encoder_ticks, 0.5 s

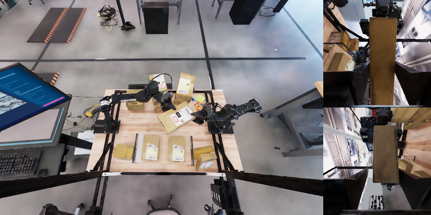R joints 20 41 45 -5 20 90, -46 -164 389, -1 100 -2, 1 -2 -100, 64. L joints 18 107 90 20 63 -93, -6 -61 382, -72 -69 2, 2 1 100, 48. Camera -302 8 1051, 43 1 -90, 0 -100 -1
2280,2517,2563,1995,2271,3069,64,2247,3267,3071,2271,2762,996,48

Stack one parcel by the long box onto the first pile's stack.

2427,2389,2552,1870,2411,3073,80,2248,3264,3072,2272,2762,995,32
